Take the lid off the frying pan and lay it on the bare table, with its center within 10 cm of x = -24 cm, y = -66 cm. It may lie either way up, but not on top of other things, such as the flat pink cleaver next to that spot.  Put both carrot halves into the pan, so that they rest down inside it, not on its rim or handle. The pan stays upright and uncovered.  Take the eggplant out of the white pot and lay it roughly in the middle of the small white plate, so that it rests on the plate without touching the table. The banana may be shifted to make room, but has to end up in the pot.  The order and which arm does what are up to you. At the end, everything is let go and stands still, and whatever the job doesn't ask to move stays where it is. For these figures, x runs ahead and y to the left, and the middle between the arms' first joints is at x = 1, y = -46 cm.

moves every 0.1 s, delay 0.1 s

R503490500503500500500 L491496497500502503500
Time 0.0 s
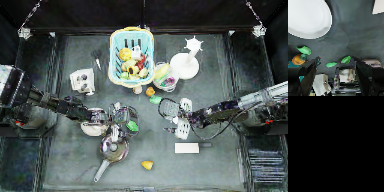C572 R524712291441581509479495402061 L496715287584553496500507600062

R505480498506499500500 L482493493501505507500
R507467496507499500500 L475485489501508509500
R507459494507499500500 L469483486502510511500
R506454494506501500500 L466484483503511513493
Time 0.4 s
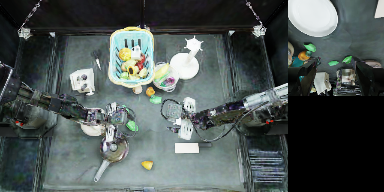C572 R528707292444581515480505402061 L490713285578562492506506600062

R506453493505501499500 L465484482504512514493
R507453493503501498500 L465487483505512514494
R508453493502501497500 L465489484505513515500
R509453493500500496500 L467491484506513515500
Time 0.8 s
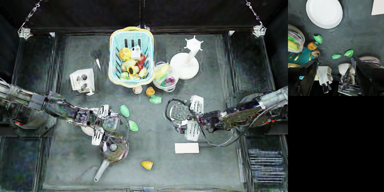C572 R532694292448583522480514403061 L477709279564575485519504598054

R510453493499500495500 L470491484506513515500
R510453493498500494500 L476491484507512513495
R511454491497500493500 L479491485507511512495
R511454491496499492500 L489493490504507507500
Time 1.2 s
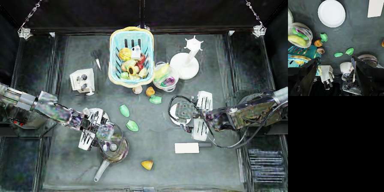C572 R537681291457587523482517403061 L466708275545588483533501595051

R512454491495498491500 L498493494501503502500
R512454492494497491500 L504493497
R512454494493497491500 L505494498
R513455495492497491500 L505494497
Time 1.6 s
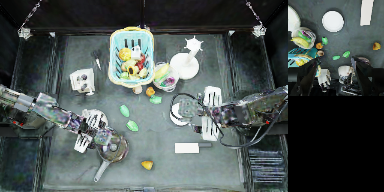C572 R542669289468593520487516402061 L463708273540590484536501593049

R512457495492496491500 L506494497
R507470496494497494500 L504496498
R505474497495497495500 L502497499
R504475496494496495500 L501498499
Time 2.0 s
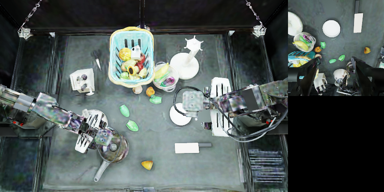C572 R547656287480597511495510401061 L464707273541590484536500593049

R504475497494496495500
R503480497495497496500
R503483498496497498500
R502485497497497498500
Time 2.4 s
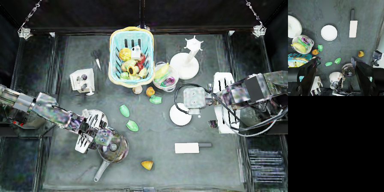C572 R550649287487599505500505400061 L464706273541590484536500593049

R501486498497497499500
R500487498497498499500
R500487498497498499500
R500487498497498499500
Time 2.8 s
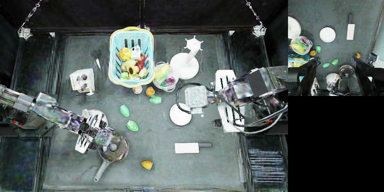C572 R552646286490600502504502400061 L464706273541590483537500593049

R499489499
R498492499
R498494499
R497495499
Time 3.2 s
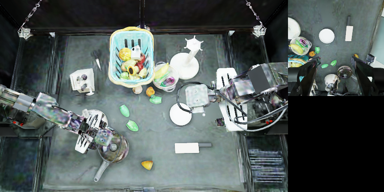C572 R552644286492600500506501400061 L464706273541590483537500593049

R497495499
R497495499
R497496499
R498497500
R498498501
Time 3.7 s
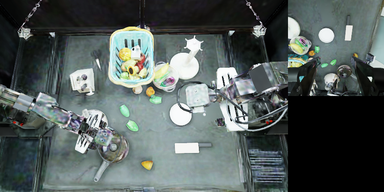C572 R552643286491600500506500400061 L464706273541590483537500593049

hold
hold
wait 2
L507504492
L513507484500501500500
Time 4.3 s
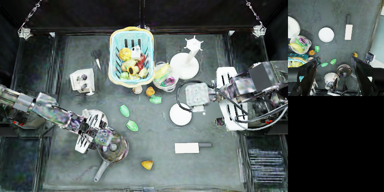C572 R552643286491600500505500400061 L464706272541590483537500593049

L511506486
L510508488
L510510491
L510511491
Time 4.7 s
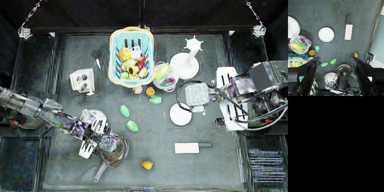C572 R552643286491600500505500400061 L467708268541590483538501593049

L509509491
L506506494
L504506497
L504507498
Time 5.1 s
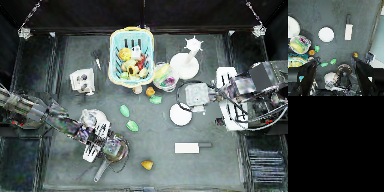C572 R551643286491600499505500400061 L470711265541590483538500593049

L504508498
L504508498
L504508498
L503506499
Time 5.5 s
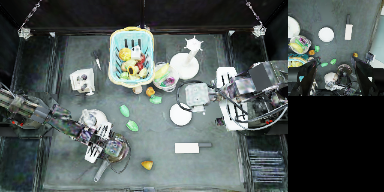C572 R551643286491600499505500400061 L471714265541590483538500593049

L502503499
hold
hold
hold
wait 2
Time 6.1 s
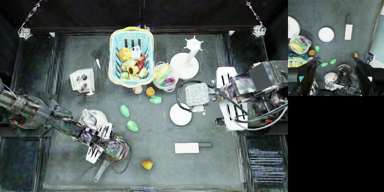C572 R551643286491600499505500400061 L472715264541590483538500593049

L500501501500500500460
L500501500500500500460
L500500500500500500465
L499501501500500500476
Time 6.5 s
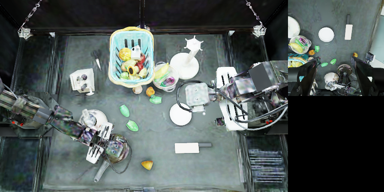C572 R551643286491600499505500400061 L472715264541589483538500593026

L499501501500500500476
L499501500500500500476
L498494501
L499485500
L499476500
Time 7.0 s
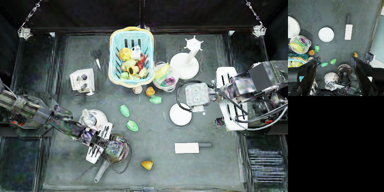C572 R551643286491600499505500400061 L472714264541590483538500593026

L502469500
L502477499
L503486499
L502493499
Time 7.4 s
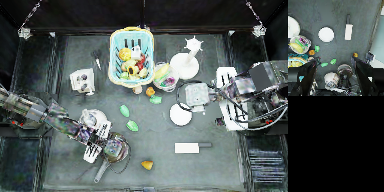C572 R551643286491600499505500400061 L472708265540590483538500593026

L502494499
L503493499
L503493498
L502496499
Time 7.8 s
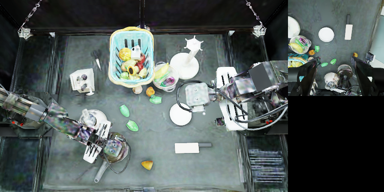C572 R551643286491600499505500400061 L472708265540590483538500593026

L501498500
hold
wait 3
L510500497
L521500493
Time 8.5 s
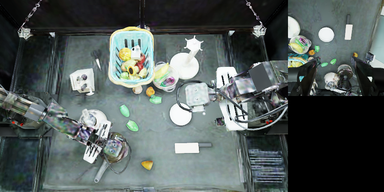C572 R551643286491600499505500400061 L473706264541589483538500593026

L530503490
L536504489
L525505494
L526504495501499501490
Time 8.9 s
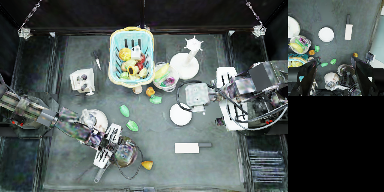C572 R551643286491600499505500400061 L482706260542589482538500593026

L532504493
L525503495
L526503495
L532504493
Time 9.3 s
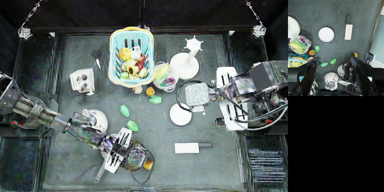C572 R551643286491600499505500400061 L492706257542589483538500593026

L525503496
L526503496
L532502493
L525502495
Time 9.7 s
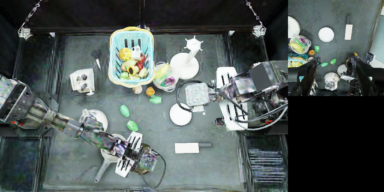C572 R551643286491600499505500400061 L501707253541589483538500593026

L526502495500498500490
L533502493
L525502496
L527503496
